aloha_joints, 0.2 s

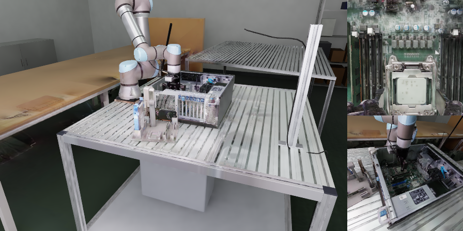R joints 57 -100 143 -133 -90 237, 337 -59 58, -1 0 -100, -100 0 1, 68. Camera 851 -1372 570, -33 85 -40, 93 37 0
[0.995, -1.739, 2.489, -2.324, -1.570, 4.144, 0.75]

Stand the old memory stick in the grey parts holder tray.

[1.033, -1.719, 2.361, -2.216, -1.569, 4.182, 0.30]
